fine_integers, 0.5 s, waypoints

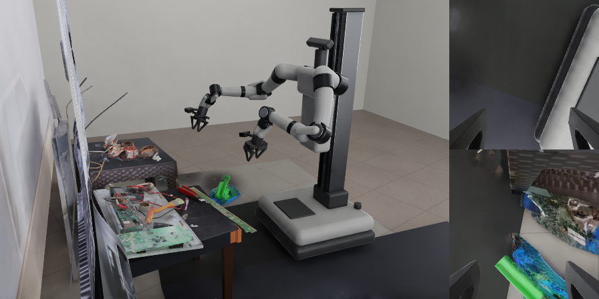R 525 -480 152, 40 10 -91, 25 -97 0, 59. L 369 -21 115, 9 -25 -96, -94 -35 0, 59. Base. Camera 1158 1679 840, -33 -88 -34, -94 35 0
52484,-47964,15212,-29967,-3769,-6514,5925,36886,-2112,11452,24405,-16839,3297,5856,0,0,0

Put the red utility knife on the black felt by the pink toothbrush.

52465,-48039,15257,-30066,-3678,-6647,6024,36889,-2140,11469,24376,-16834,3329,6024,2370,502,0
